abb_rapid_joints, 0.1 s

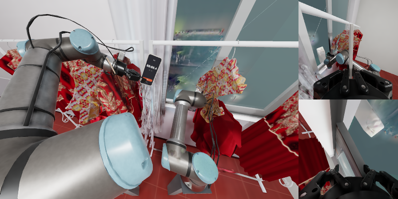R joints 70 -15 68 -215 -151 44, 720 -619 1128, 14 -98 -15, 89 6 46, 88. L joints -66 -73 -93 -141 37 -58, 360 34 1593, 0 -87 -49, -98 -9 16, 10. Camera -113 -5 1851, 75 2 -66, 0 -100 -3
T_ROB_R: MoveAbsJ [69.7,-15.2,68.2,-214.7,-150.6,43.9], vmax, fine, tool0;
T_ROB_R: g_MoveTo 87.6;
T_ROB_L: MoveAbsJ [-65.7,-72.7,-92.6,-140.8,37.3,-57.9], vmax, fine, tool0;
T_ROB_L: g_MoveTo 10.5;

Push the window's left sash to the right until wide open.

T_ROB_R: MoveAbsJ [68.2,-15.0,68.4,-215.5,-149.4,43.0], vmax, fine, tool0;
T_ROB_L: g_MoveTo 0.1;
